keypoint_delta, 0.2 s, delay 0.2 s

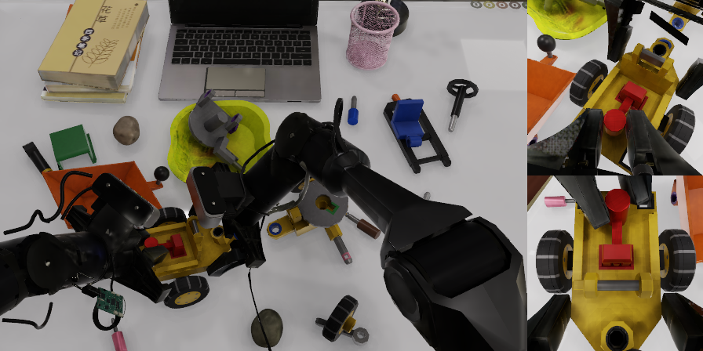R -79 676 350, -62 75 -23, -34 0 94, 74. L -153 639 321, 36 79 51, 75 8 -65, 17. Camera 726, 0 83 56, 100 0 0

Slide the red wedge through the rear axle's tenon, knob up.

R497501498497499507502499494 L505504501493496512519499490
